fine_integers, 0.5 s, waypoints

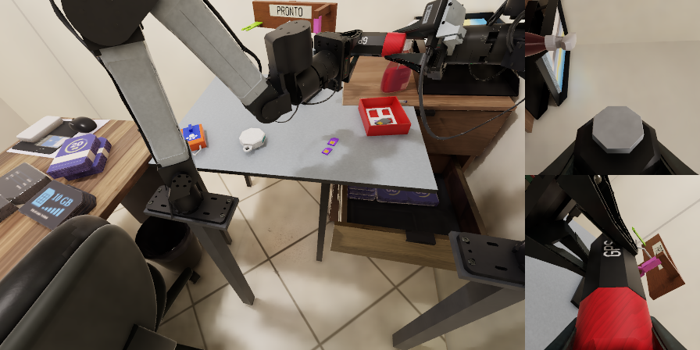R 301 -81 234, 37 92 -12, 61 -15 78, 40. L 315 -4 234, 84 -53 9, -9 3 100, 40. Camera -241 4 438, 62 29 -73, 28 -95 -14
30148,-8139,23423,-11089,-19145,-19474,3990,31489,-383,23377,13581,7276,8294,3976

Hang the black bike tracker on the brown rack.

29817,-8056,23455,-10943,-19174,-19523,7758,31166,-799,23375,13678,7033,8105,0
